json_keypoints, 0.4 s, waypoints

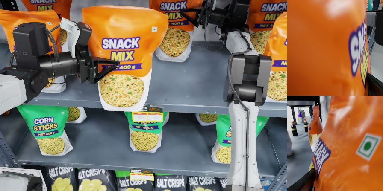R 621 -137 183, 29 96 6, 96 -28 -3, 48. L 297 78 188, 49 -87 -11, -87 -49 5, 72. Camera -246 -51 551, 74 5 -67, 7 -100 0
{"right": {"points": [586.9, -251.8, 175.8, 588.5, -127.4, 184.4, 653.8, -146.8, 182.4]}, "left": {"points": [238.6, 181.6, 201.1, 257.1, 55.0, 189.9, 336.7, 100.2, 185.4]}}

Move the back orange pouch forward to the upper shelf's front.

{"right": {"points": [588.9, -251.4, 170.1, 578.2, -123.5, 178.0, 667.2, -149.5, 175.0]}, "left": {"points": [238.4, 181.6, 201.3, 273.4, 64.4, 189.3, 320.1, 90.9, 186.6]}}
